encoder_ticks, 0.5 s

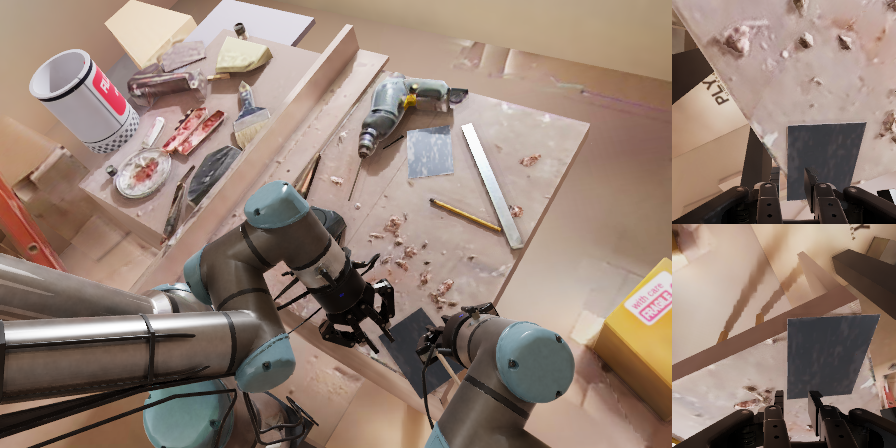R joints 86 -98 155 -157 -56 -64, 309 30 56, 18 55 -82, -90 43 9, 26. L joints 58 -107 154 -145 -114 83, 245 105 57, -11 -42 -90, 90 -43 9, 26. Camera 87 -178 858, 32 48 -82, 54 -80 -26
3022,930,3816,260,1412,1320,26,2710,831,3804,395,747,2992,26

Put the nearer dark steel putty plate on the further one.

3028,948,3818,236,1411,1327,26,2705,840,3808,380,748,2986,27
